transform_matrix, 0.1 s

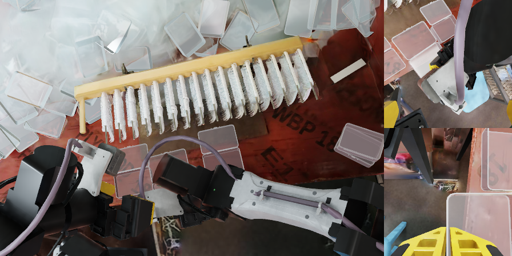R 125 138 56, -4 50 -87, 96 25 10, 2. L 110 191 239, 30 -52 -80, -35 -84 42, 94. Camera -4 -4 933, 32 12 -94, 4 -99 -12
right matrix: -0.271 0.962 -0.039 0.125 0.831 0.254 0.495 0.138 0.486 0.102 -0.868 0.056; gripper: 0.002
left matrix: 0.886 -0.352 0.302 0.110 -0.155 -0.838 -0.523 0.191 0.437 0.416 -0.797 0.239; gripper: 0.094

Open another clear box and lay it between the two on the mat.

right matrix: -0.259 0.966 -0.024 0.135 0.836 0.236 0.496 0.137 0.484 0.109 -0.868 0.053; gripper: 0.000
left matrix: 0.890 -0.330 0.315 0.112 -0.147 -0.861 -0.487 0.197 0.432 0.387 -0.815 0.236
